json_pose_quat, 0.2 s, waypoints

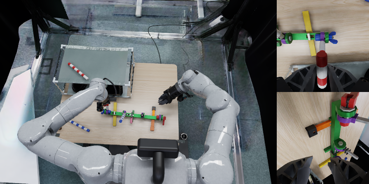R 422 -53 107, -29 65 -70, -85 15 50, 31. L 374 268 177, 14 1 -99, 7 100 2, 16. Camera -23 53 1304, 38 2 -92, 5 -100 0
{"right": {"position": [0.422, -0.053, 0.107], "rotation": [0.071, -0.529, 0.756, 0.379], "gripper": 0.031}, "left": {"position": [0.374, 0.268, 0.177], "rotation": [0.069, 0.037, 0.997, 0.007], "gripper": 0.016}}

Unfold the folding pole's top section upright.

{"right": {"position": [0.422, -0.053, 0.108]}, "left": {"position": [0.385, 0.269, 0.188], "rotation": [-0.073, 0.035, 0.997, 0.011], "gripper": 0.000}}
